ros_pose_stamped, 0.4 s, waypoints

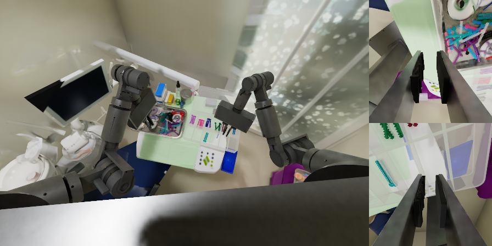R 438 -245 88, -16 13 -98, -61 -79 0, 11. L 479 132 159, -9 -15 -98, 86 -50 0, 13. Base. Head -5 58. Camera 64 -6 816, 53 -4 -85, -8 -100 -1
right_pose: {position: {x: 0.4377, y: -0.2446, z: 0.0884}, orientation: {x: -0.941, y: 0.321, z: 0.098, w: 0.034}}
right_gripper: {position: 0.0114}
left_pose: {position: {x: 0.4786, y: 0.1322, z: 0.1594}, orientation: {x: 0.863, y: 0.497, z: -0.076, w: 0.044}}
left_gripper: {position: 0.0135}
base: {forward: 0.0000, left: 0.0000, turn_left: 0.000}
head: {pan: -0.086, tilt: 1.012}

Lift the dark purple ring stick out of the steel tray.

right_pose: {position: {x: 0.4376, y: -0.2446, z: 0.0883}, orientation: {x: -0.942, y: 0.320, z: 0.098, w: 0.033}}
right_gripper: {position: 0.0112}
left_pose: {position: {x: 0.4786, y: 0.1323, z: 0.1592}, orientation: {x: 0.863, y: 0.497, z: -0.076, w: 0.045}}
left_gripper: {position: 0.0125}
base: {forward: 0.0034, left: -0.0003, turn_left: -0.039}
head: {pan: -0.084, tilt: 1.009}
